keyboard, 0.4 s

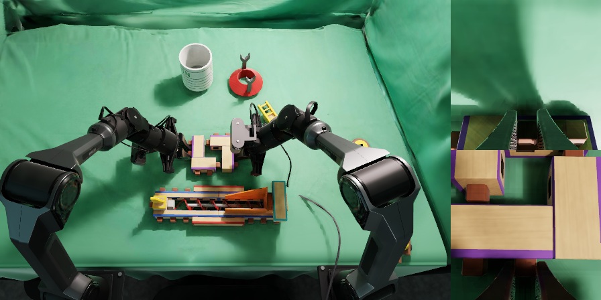R 49 831 336, -50 87 0, 0 0 100, 13. L -93 832 334, 51 86 1, -1 0 100, 13. Camera 851, 1 92 38, 100 -1 0

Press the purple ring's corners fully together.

R> d3 f1 s1 x13 L> x13
